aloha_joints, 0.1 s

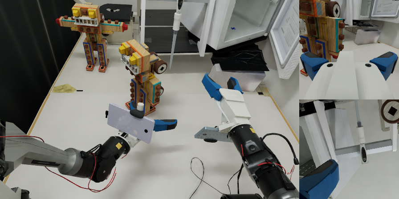R joints -1 36 -14 -31 -15 0, 331 -264 270, 99 6 -10, -4 98 19, 75. L joints -68 100 -31 -40 -58 151, 314 -76 140, 82 -57 -10, -56 -82 11, 0. Camera -136 -16 705, 66 -5 -75, -3 -100 5
[-1.180, 1.738, -0.536, -0.702, -1.012, 2.638, 0.00, -0.017, 0.634, -0.253, -0.547, -0.258, -0.005, 0.53]

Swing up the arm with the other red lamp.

[-1.114, 1.820, -0.518, -0.606, -1.018, 2.592, 0.00, -0.017, 0.634, -0.253, -0.547, -0.258, -0.005, 0.53]
